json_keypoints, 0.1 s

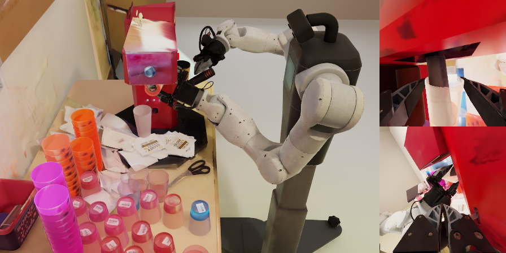R 347 -247 295, 51 82 -24, 74 -57 -35, 0. L 494 -157 317, 92 -19 35, 37 7 -92, 71. Camera 325 980 965, 3 -80 -60, -100 -4 0
{"right": {"points": [285.2, -345.4, 324.0, 339.2, -240.9, 298.3, 354.0, -252.2, 291.2]}, "left": {"points": [383.9, -134.5, 274.6, 510.7, -154.2, 274.9, 476.7, -160.8, 359.2]}}

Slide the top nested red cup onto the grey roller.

{"right": {"points": [285.4, -345.6, 324.2, 339.3, -241.1, 298.3, 354.2, -252.5, 291.2]}, "left": {"points": [382.6, -136.4, 274.3, 507.7, -157.0, 278.9, 476.9, -162.9, 355.0]}}
